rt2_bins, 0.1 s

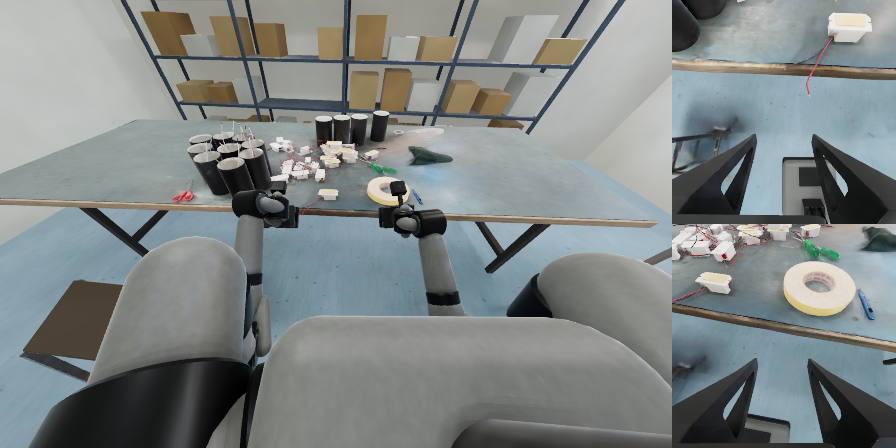R 555 -125 88, 78 12 -62, 15 -99 0, 60. L 524 234 85, 59 -1 -80, -1 -100 1, 67. Base. Camera 64 61 547, 69 0 -72, 0 -100 1

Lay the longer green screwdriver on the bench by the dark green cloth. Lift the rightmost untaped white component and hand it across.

0 128 128 128 128 128 128 84 128 128 128 128 128 128 62 132 126 128
